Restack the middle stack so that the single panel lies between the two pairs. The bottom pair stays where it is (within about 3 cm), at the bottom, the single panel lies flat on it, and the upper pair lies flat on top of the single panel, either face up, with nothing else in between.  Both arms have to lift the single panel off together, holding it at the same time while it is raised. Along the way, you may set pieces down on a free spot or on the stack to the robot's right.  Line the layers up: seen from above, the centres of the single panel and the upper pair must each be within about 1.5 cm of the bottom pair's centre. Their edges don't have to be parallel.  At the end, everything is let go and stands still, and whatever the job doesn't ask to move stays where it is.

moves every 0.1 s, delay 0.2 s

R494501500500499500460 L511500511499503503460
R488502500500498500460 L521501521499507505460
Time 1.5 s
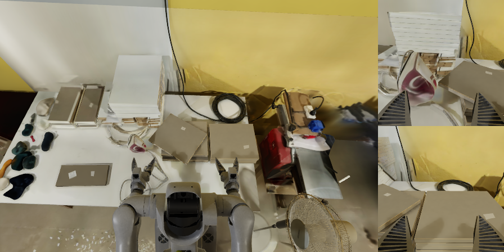C560 R560809368498539592600500502119e540753209 L429808369500539592600497502119e429752208

R491502500500498500460 L517498518500506504472
R491501501500498500460 L518498519500506504500
R488501501500497500460 L523499523499507506500
R487501501500497500460 L524498525499508507500
R487502501500497500473 L524497526499508507500
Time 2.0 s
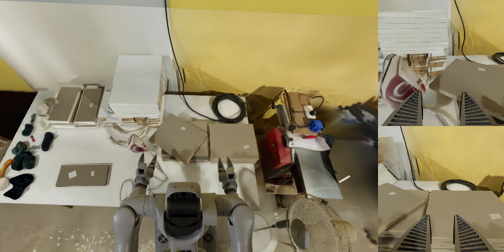C560 R555809368495539592600500505034e541753209 L438809377505541591600504492072e423763215

R486503501500497500494 L525497527499509507500
R485503500 L525496529500509507500
R490502500 L517495520501506505500
R491502501500498499500 L516497520500505505500
R487502501500497499500 L521501524498507506500
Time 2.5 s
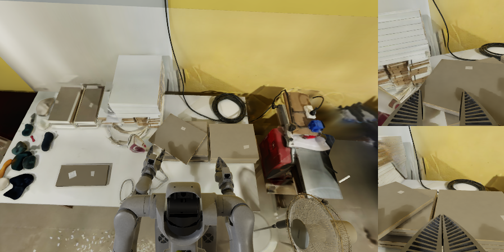C560 R548811368491540591600501510000e543753209 L450809388513544589597514478072e413781234

R485502501500496500500 L523498530499508507500
R490502501 L515496523500506505500
R488503501500498500500 L514497523500505504500
R484503501500497500500 L519500527499506505500
R483503501500496500500 L520498532499507506500
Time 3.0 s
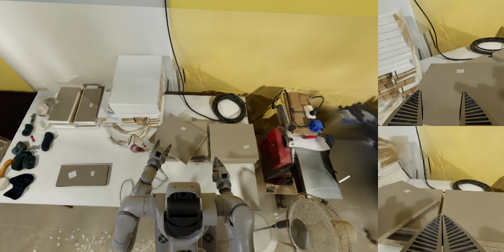C560 R543811369487539591599500514000e545754209 L461809398519548586592522467072e408792257

R490502501 L510496523500504504500
R487503501500498500500 L508496524500503504500
R481504500500497499500 L515501528498504504500
R483504501500496499500 L513499530498503504500e507502547
R481505501500496500500 L511498532498503503500
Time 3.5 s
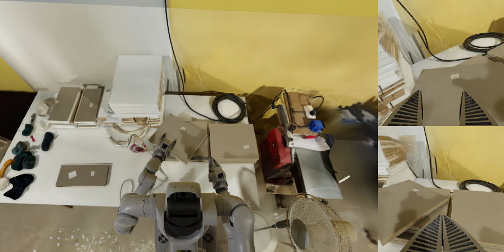C560 R535813369482539590598501519000e546756209 L470810410523552582587527459072e408796280

R476506501500495500500 L512500534496502502500
R479505501500496500500 L510500530496501501500
R477505502500495500500 L514503532495502500500e536502539
R473507502500494500500 L515503536495502500500
R475506501501495499500 L511502533496501501500
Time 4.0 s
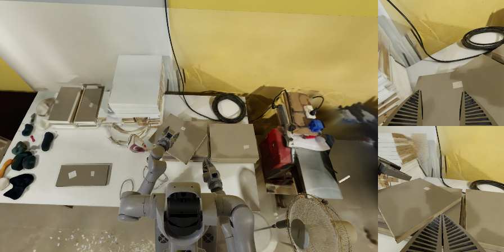C560 R525815370476540589597501526000e548759211 L474812424524557578584529453072e419798300

R474507501501495499500 L508501533496501502500e516489538
R471507502500494500500 L508504534495501501500
R473506503500494500500 L509503533495501501500
R473507502500494500500 L506503534495500501500
R470509502500494500500 L507505535494501501500e520482534
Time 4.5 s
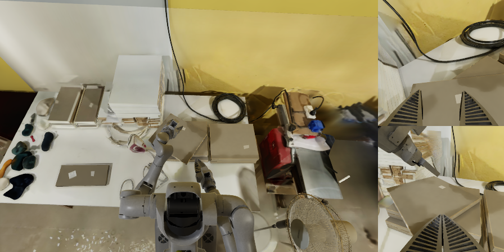C560 R511819370467540586594501535000e550765214 L480816440524565572582527449072e428793318

R473509502501495499500 L506505532495501501500e522484528
R474509502501495499500 L508505531495501501500
R472509502500494500500 L505507534495500501500
R478507503500495500500 L504503530496500501500
R480508503501496500500 L504504527497501501500
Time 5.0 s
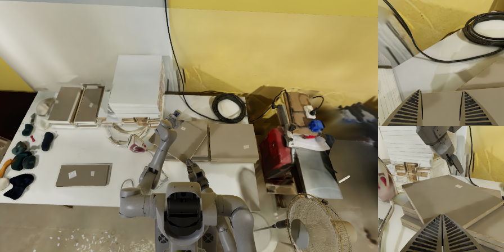C560 R497823371459540582590501544000e550771219 L482821456522573565581523446072e435785333

R480509501501496500500 L502506527497501501500e515480520
R481508501500496499500 L502506525497500501500e514480518
R486505502500497499500 L507503517
R490505502500498500500 L503502514498501500500
R491505501501498500500 L501503512
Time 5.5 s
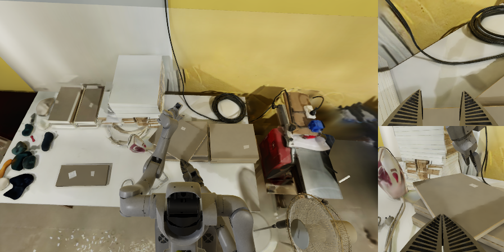C560 R487828372454540579586501550000e550776223 L483825468520577560580522445072e441775344

R491503501 L501502512499500501500
R492502501500498500500 L502502509
R495501502 L503501508
R496502501 L502500507499500500500
R495502500 L502500506
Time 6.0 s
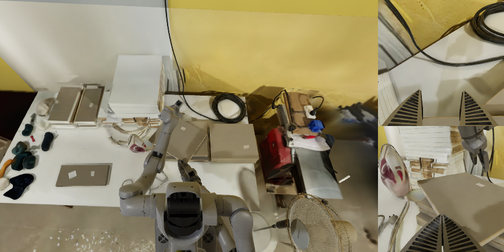C560 R484830372451540578585501553000e550778225 L483827473520579558580522444072e443769348

R496502501501499500500 L501500506
R497501502 L501501505
R497500502 L502501504
R498500501 L502499503e497493505
L502499501e497494504
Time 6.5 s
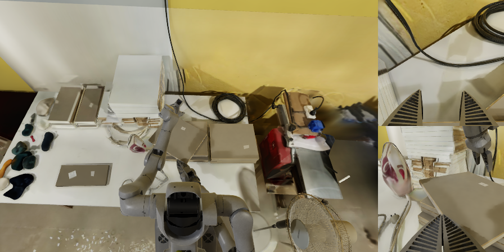C560 R482831372450540577584500554000e550779226 L483829476519580557580521444072e443766350

R500498501 L495499501
R500498501 L497499501
R500498501
R500498501
hold
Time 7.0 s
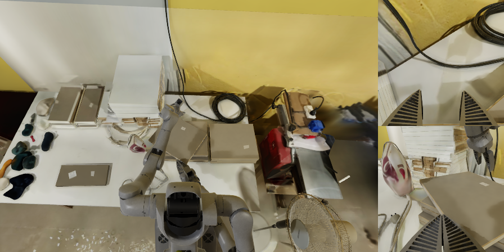C560 R481831372450540577584500554000e550779226 L484828476520579557580521443072e442765351

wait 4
R500510501 L499510499498500500500
R500519502 L498520498
R501523503 L498521497498500501500
R501520503 L499520494
R504512507 L498512491
R508505511 L495505488e492511493
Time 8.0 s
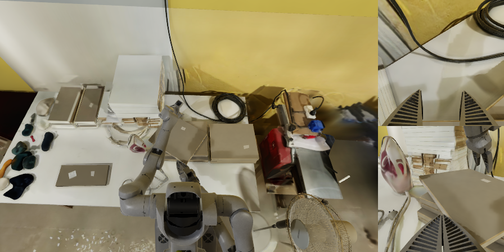C560 R481837373450539577584500554000e550781228 L482835475518581556580521443072e442765351

R513502505 L493502488498500500500e491508495
R516503496 L492502488
R518503491 L494500490498499501500
R518503490 L495501489
R519503490 L495501489498500501500
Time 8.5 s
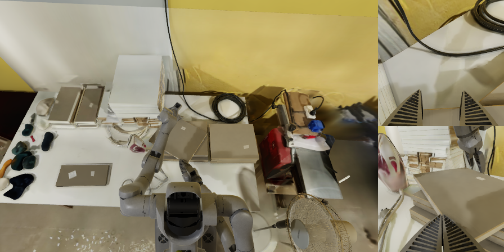C560 R486839375450539578584500554000e551782229 L480836471519582554580519443072e439769349

R519503490 L495502489
R518503491 L495502489
R518503493 L495502489
R518503494 L495502489
R518503494 L496503488
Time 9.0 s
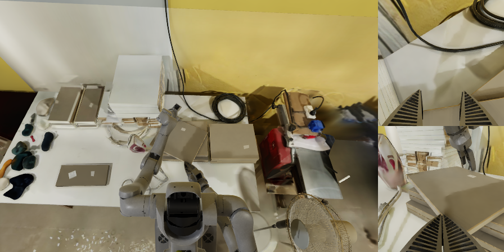C560 R495839371450539577584500554000e556778225 L478835466518583553579520443072e437771347

R519503494 L496503488
R519502494 L496503488e502509492
R519502495 L496504489e504509492
R518502496 L500504489
R518503497 L501504489
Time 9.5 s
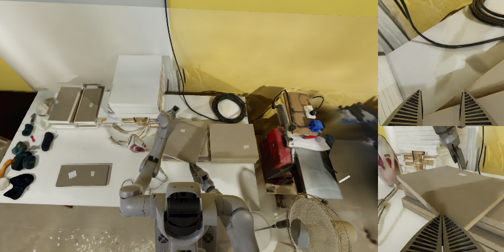C560 R504839369450539577584500554000e559776223 L475834462517583553580520443072e436775344

R518503498 L499504489
R518503498 L497504489
R519503498 L497504489
R519503499 L497504489
R518504501 L497504489
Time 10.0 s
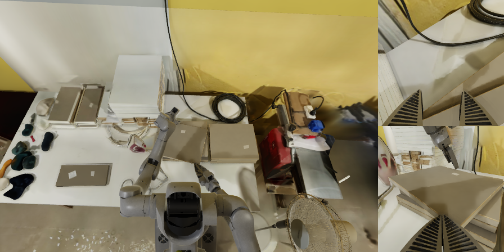C560 R512839369450539577584500554000e562774222 L475834459518583553579520443071e435777341

R518504502 L497504490e503507493
R519504502 L498504490e504507493
R519503502 L501504489
R519503502 L501504489
R512499494 L499501499
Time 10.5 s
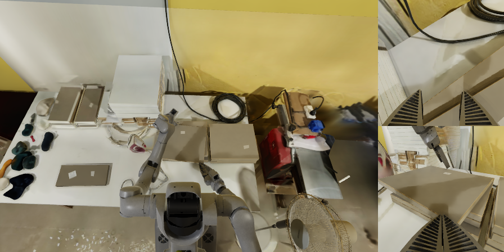C560 R521839370450539577584500554000e565774222 L473833455517583554580520443071e434780339

R505496485 L499497509
R501489488 L500492522502499499500
R502488495 L502489528506498498500
R502489498 L506489525507499497500
R502495498 L506495513504500498500
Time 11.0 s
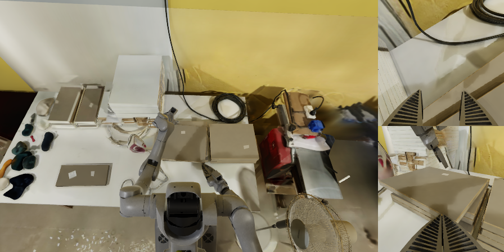C560 R524835367450539577584500554000e566771220 L472831460517582555581520444071e435778341

R501497498 L504498510503500499500
R501496498 L504498511504499498500
R502496498 L504497511504499498500
R502497498 L505498508503499499500
R501498498 L504499507503500499500
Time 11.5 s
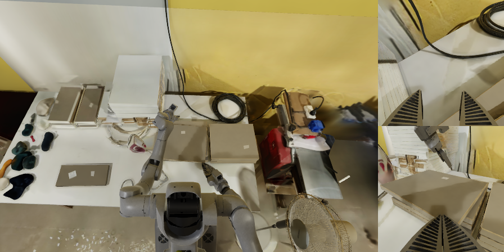C560 R524831367450539577584499554000e566769219 L473828468518576562582523448071e438779340

R501499498 L504500506
R502500498 L502500505502500499500
R502500498 L502498505
R501499498 L503499504502499499500
R501499499 L502499505
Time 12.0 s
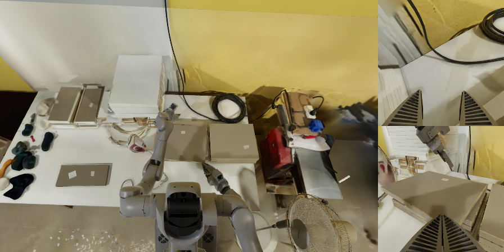C560 R524829367450539577584499554000e566768218 L474827471519573566583524450071e440780339

R502500499 L503500503
R502502498 L502500501
R501502498
R501502498
R501502498
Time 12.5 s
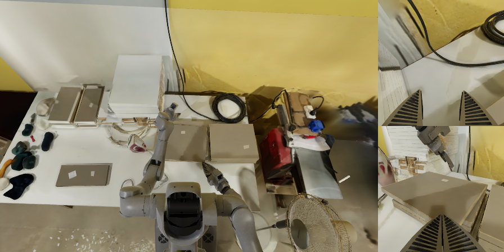C560 R524828367450539577584500554000e567768218 L474827473518572567584524451071e441780339

R501502499
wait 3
R496497514499501497540
R492494528499502494540 L499500500
R492490525502501495540
R492489527502502494537
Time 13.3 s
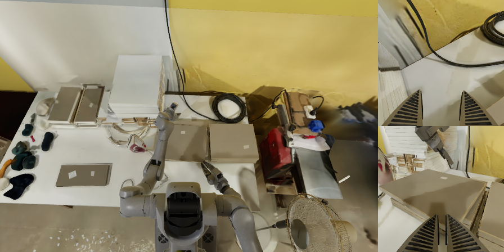C560 R524829369452542577585499553023e567770220 L475826473519572567584524451071e441780339

R490490532501503492527 L498500500
R490486536502503492512
R491485538502503492500
R491485539502504492500
R492484541503504491500 L498501500e493499501
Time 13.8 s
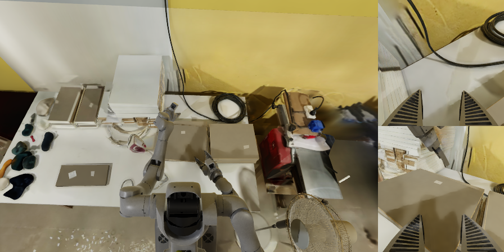C560 R519826383461548579586490549070e566783232 L474826473519572567584524451071e441780339

R495487530503502494500 Le492499501
R496486531502502495500 L496500500
R494490535500503494500
R495487541501503493500
R498487531502502495500 L500500500
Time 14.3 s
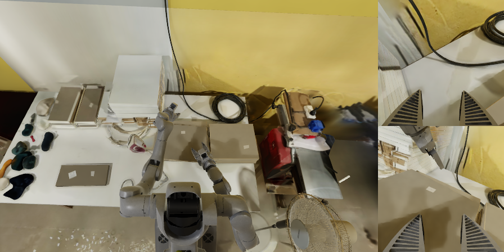C560 R515823398470552580587480546071e563795253 L474827473519572567584524451071e439780339

R499489532501502496500
R497493536499502496500
R498491540499502496500
R499492540498501497500
R499494541496500497500
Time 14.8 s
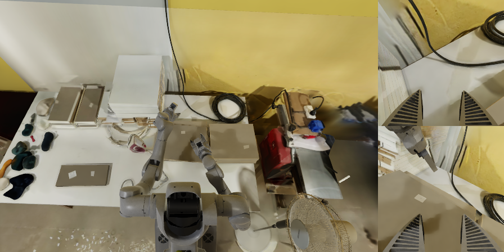C560 R513821413477556580586474543071e557802277 L474827473519572567584524451071e439780339

R499495536495500498500e446495532
R493498533492500498500e439489538
R492501537489500498500e443482551
R490499538490499498500e456479555
R491497541491499498500e468475558
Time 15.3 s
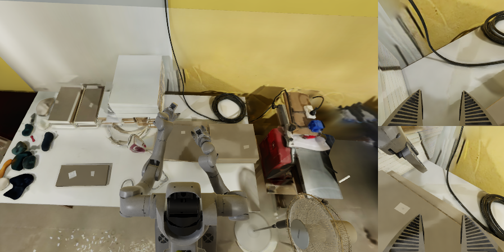C560 R516821429481564575586474545071e543801296 L474827473519572567584524451071e439780339

R493496542492499498500
R498496535494500498500
R502496536496501498500
R501499537496501498500e480473532
R499498530e481477524
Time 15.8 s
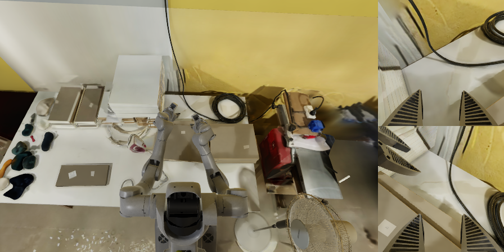C560 R514824446482576563585479549071e531790320 L474827473519572567584524451071e439780339

R495498530501499500500
R498502535503499500500
R497500528503499500500
R496503526504499501500
R498507530505499501500
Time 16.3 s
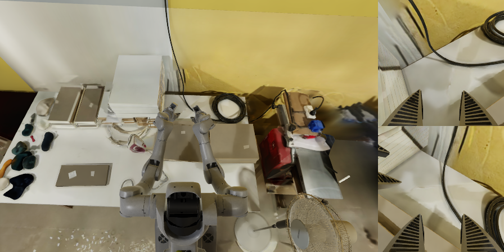C560 R515826461483577562585480549071e525780331 L474827473519572567584524451071e439780339

R497517525 L500510503
R496523519501499499500 L500519506499500500500
R497528514499500499500 L502530509498500500500e499493507
R497527512498500499500e508493513 L504533511498500500500
R497522510e510495512 L499528510498500501500
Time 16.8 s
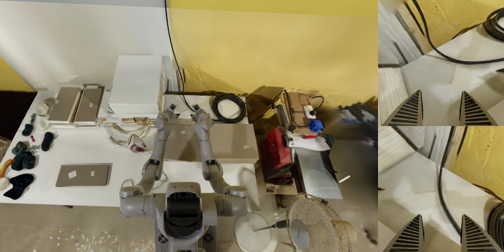C560 R515835472482575564585479548071e523776335 L474832474519573566584523451071e439779340

R508518509498500497500 L501523508497500501500
R503517508497500498500 L504522508496501501500
R502505498493500497500 L503511497491501502500
R500495487489499496500 L502499486486500503500
R502490487494500497500 L501492485491500502500
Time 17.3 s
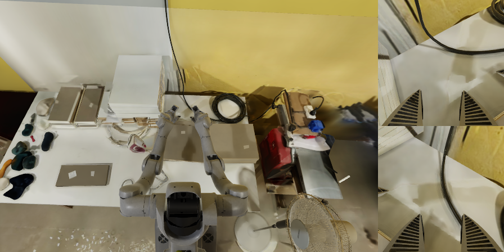C560 R514848474483579559585481550071e525771340 L474846478517578561583522449071e439773345

R503492489e507512494 L501491488
R504497488e509520489 L499497486
R507499487 L498501484e492516488
R505500484 L498501484e492516488
R504501483 L498501484500500500500
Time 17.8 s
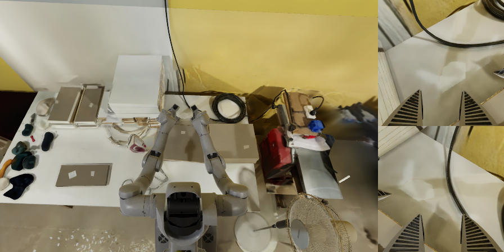C560 R513844468484583554584483552071e526772341 L474843471515583553582519447071e440769348

R503502483 L498501484
R503501483 L498502483
R502501483 L498502483
R503501484 L498502483
R503501484500500500500 L498501483
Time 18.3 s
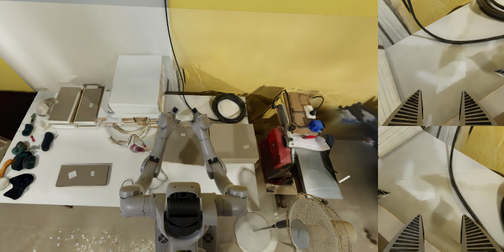C560 R513842461485583554584483551071e528778335 L474841464515583554582519447071e437775343

R503501484 L498501483500499500500
R503500484e497510485 L498501483e503514485
R503500483e495509485 L499502483e505514486
R499501483 L502502483
R499501484 L503501483
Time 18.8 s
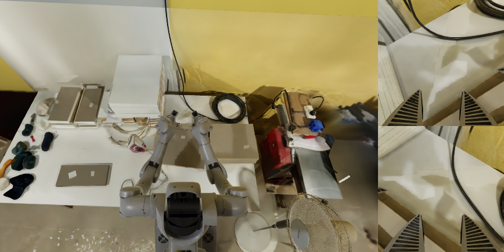C560 R514841454485583554584482551071e529783330 L473840457514582555583521447071e436781338

R499494491501500500500 L502495490500500499500
R500488498502500500500e495502494 L500489497502500499500e504505495
R501489495503500500500e494504489 L498491494e505509489
R498493488 L503497486502501499500
R500498484502499500500 L503500482
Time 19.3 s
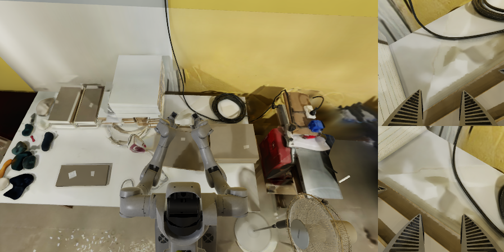C560 R514838449484582555584482551071e529786325 L473836453515581556583521448071e436784334

R503498484 L500500482501500499500
R503499483502500500500e495509478 L498500482
R503498483503501500500e492508476 L498500482502500500500e505514479
R497499481 L498500482e508515477
R499498483502499500500 L503502480501500499500
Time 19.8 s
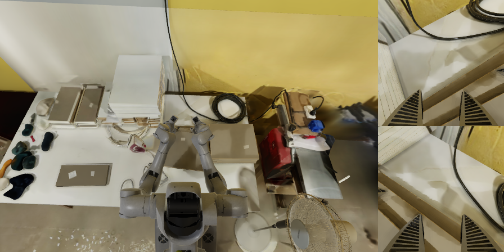C560 R514836442484580558584481550071e528791317 L473834445516579559583521448071e435789327

R502498484 L502500481501500499500
R502499483502500499500e493505476 L502501480501500499500
R503491489506500500500e489505471 L500494487505501499500e506513473
R498484493510498501500 L499487493509502499500e509514467
R500478497512498500500 L500481496511503500500
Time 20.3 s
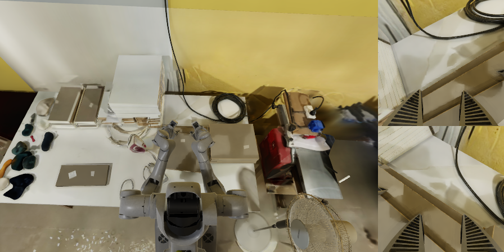C560 R514834434483577561584479549071e527794307 L473832437517576562583523449071e437795317

R500477497512498500500 L502480495511503500500
R500486498507498500500 L500489497506501499500
R501497498 L499499497
hold
hold
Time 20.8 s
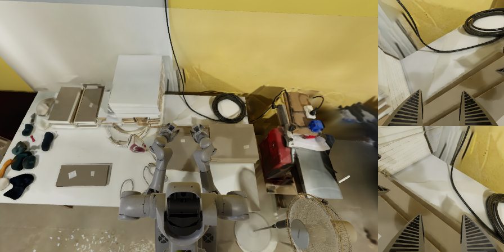C560 R513826433481567572583472548071e525797295 L473824436520566572582529450071e438799305

R500498501
R500498501
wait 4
R498497490503498496479 L498497489503503503479
R497494480506496493479 L496494479506506506479
R497495470508495491492 L494495469508509509492
R498495466509494490500 L493495464509510510500
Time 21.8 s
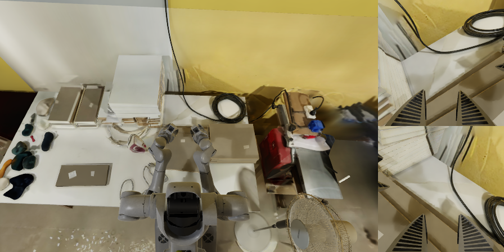C560 R513824431481565574581468549053e526797291 L472823434521564574580532449053e437800300

R497496464508493490500 L493496462509510510500
R497496463508493489500 L492497462508510510500
R498498474506495492500 L494500472505507507500
R498500473506495493500 L495500472506507508500
R496496469508494491500 L494496467508508509500
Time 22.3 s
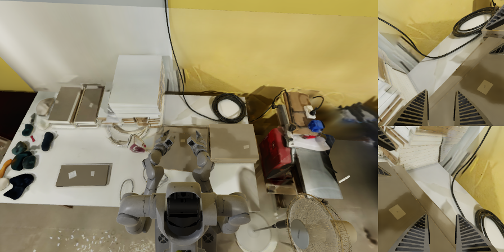C560 R510820416483556581568447551049e535799268 L469818418524555580565552444049e425801276

R495500472505495493500 L496500471505507507500
R497502472505495492500 L496502470505507507500
R496499468508494490500 L494499467508509509500
R497502475505495493500 L498503473505507507500
R496504475505495493500 L500506471504507507500
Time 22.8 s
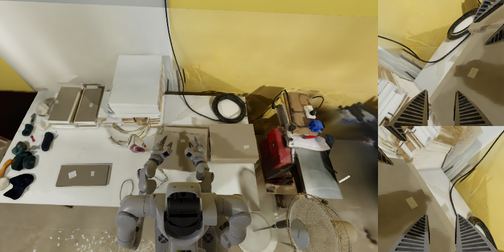C560 R508817403483548586555432549049e544796251 L466815405528547584551567446049e414794256

R495501470508494490500 L496502467507509509500
R495505476504495493500 L499505474504507506500
R495505476504495493500 L502507472504507506500
R494501472508494491500 L497503468508509508500
R494504477505495493500 L500508473504507506500
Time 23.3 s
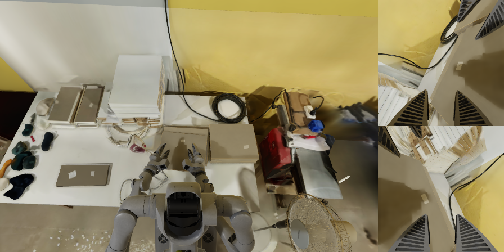C560 R505817392481541589541421545049e556789238 L464815392532541585536578449049e403779239

R494507476505495493500 L501510471504507506500
R493503471509493491500 L497504468508509509500
R494507476505495493500 L499508474504507507500e484471490
R495507475504495492500 L500508472504507506500e486471492
R495503470508494490500 L495505468508509509500
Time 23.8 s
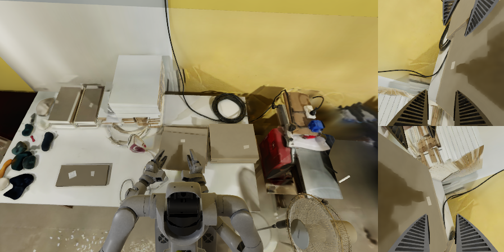C560 R502817380477532592526411537049e566781230 L461815379539534586520588457049e395763229

R495507462508492489500 L495509461508511510500
R496508460508492490500 L495510462507510509500
R502512462506493491500e519476488 L491513466505508508500
R508518463504494492500e517477489 L488515470504507507500
R511518464504495493500 L486516473504507506500
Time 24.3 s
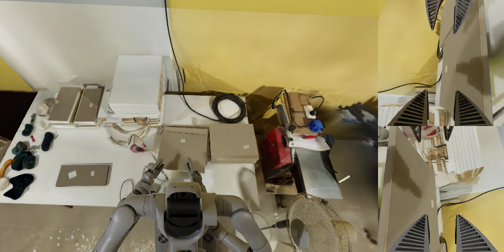C560 R501818365472523593508404526049e576772225 L458816364547527584501595469049e390748225

R506513477502497496500 L492511483502505503500
R508518481503498496500 L492515487502504503500
R512522481504498495500 L491518487504504504500
R513526480503497495500 L489520487504504504500
R509515489502498497500 L495512492502502502500
